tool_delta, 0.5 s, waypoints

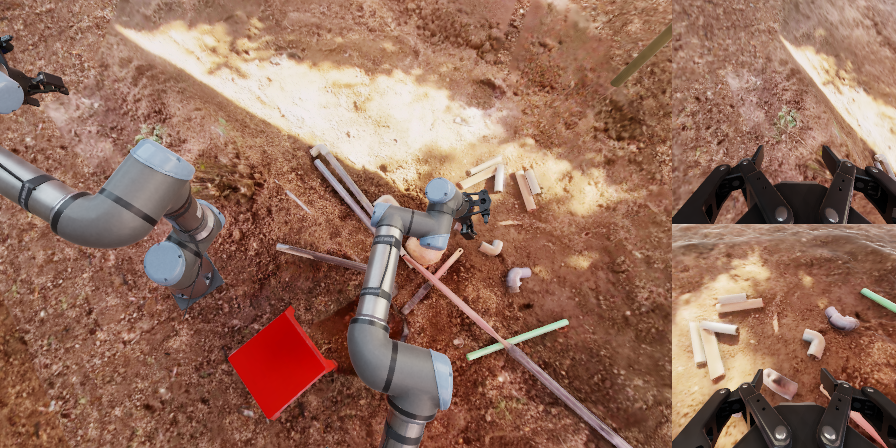R 460 1223 405, 58 82 -3, -4 -1 -100, 87. L -772 892 652, 8 93 36, 95 -18 27, 88. Camera 1320, 0 95 31, 100 0 0

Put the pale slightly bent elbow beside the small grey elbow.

R509507439504489495501 L500500500500500500501
